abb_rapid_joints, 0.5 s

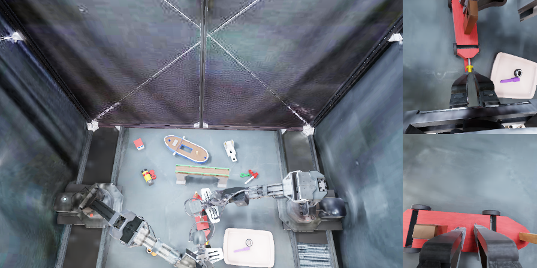R joints -2 13 25 25 22 -40, -24 1 43, -15 50 -85, 95 31 1, 9. L joints -29 48 -32 28 84 -141, -170 -35 27, 49 -11 -86, 20 -95 24, 9. Camera -222 6 1251, 44 0 -90, 2 -100 1
T_ROB_R: MoveAbsJ [-2.2,13.5,25.3,25.3,21.8,-40.0], vmax, fine, tool0;
T_ROB_R: g_MoveTo 9.2;
T_ROB_L: MoveAbsJ [-29.0,48.0,-31.8,28.3,83.9,-140.6], vmax, fine, tool0;
T_ROB_L: g_MoveTo 8.8;

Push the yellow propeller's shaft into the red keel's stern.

T_ROB_R: MoveAbsJ [-1.9,13.8,25.2,24.7,23.0,-39.4], vmax, fine, tool0;
T_ROB_R: g_MoveTo 9.1;
T_ROB_L: MoveAbsJ [-28.6,47.9,-31.5,28.4,84.2,-140.4], vmax, fine, tool0;
T_ROB_L: g_MoveTo 0.0;
